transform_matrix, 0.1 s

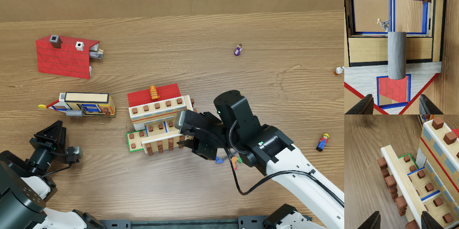R 229 1 191, 18 73 -66, 97 -25 -1, 33. L 299 359 76, 92 -30 -25, -25 2 -97, 36. Camera 34 36 906, 34 -1 -94, -3 -100 0
right matrix: 0.170 0.969 0.180 0.229 0.633 -0.247 0.734 0.001 0.755 -0.011 -0.655 0.191; gripper: 0.033
left matrix: -0.293 -0.253 0.922 0.299 -0.954 0.021 -0.298 0.359 0.056 -0.967 -0.248 0.076; gripper: 0.036

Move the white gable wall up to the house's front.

left matrix: -0.286 -0.235 0.929 0.324 -0.957 0.028 -0.287 0.363 0.042 -0.972 -0.233 0.083
